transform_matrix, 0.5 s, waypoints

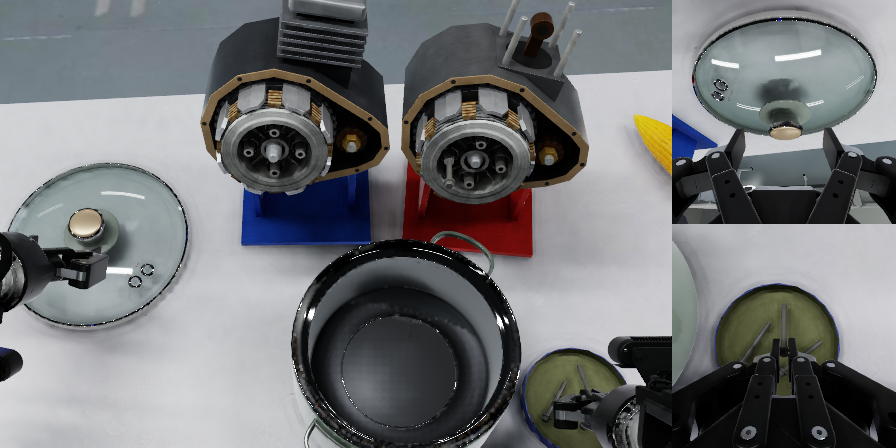R 332 -212 41, 43 2 -90, 3 -100 -1, 10. L 479 392 88, 57 -8 -82, 17 99 2, 74. Camera 96 67 902, 46 1 -89, 3 -100 0
right matrix: 0.903 0.029 0.428 0.332 0.022 -1.000 0.020 -0.212 0.428 -0.009 -0.904 0.041; gripper: 0.010
left matrix: -0.802 0.171 0.572 0.479 0.150 0.985 -0.085 0.392 -0.578 0.018 -0.816 0.088; gripper: 0.074

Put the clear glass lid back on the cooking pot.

right matrix: 0.910 0.017 0.414 0.326 0.016 -1.000 0.007 -0.217 0.414 0.000 -0.910 0.037; gripper: 0.000
left matrix: -0.811 0.156 0.564 0.481 0.132 0.988 -0.084 0.393 -0.571 0.006 -0.821 0.086; gripper: 0.073
